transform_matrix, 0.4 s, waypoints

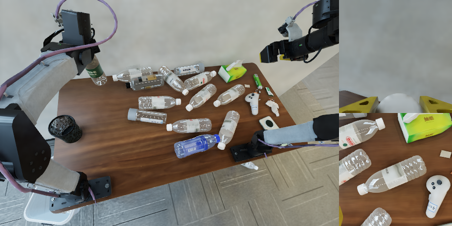R 276 -408 322, 48 1 -88, 0 -100 -1, 94. L 483 293 270, 86 22 -46, 29 -95 8, 31. Camera -69 145 687, 43 -23 -87, -24 -96 13
right matrix: 0.876 -0.003 0.482 0.276 -0.008 -1.000 0.007 -0.408 0.482 -0.010 -0.876 0.322; gripper: 0.094
left matrix: 0.424 0.287 0.859 0.483 0.206 -0.954 0.217 0.293 0.882 0.085 -0.464 0.270; gripper: 0.031

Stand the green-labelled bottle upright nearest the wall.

left matrix: 0.385 0.274 0.881 0.503 0.123 -0.962 0.245 0.273 0.915 0.014 -0.404 0.244; gripper: 0.024
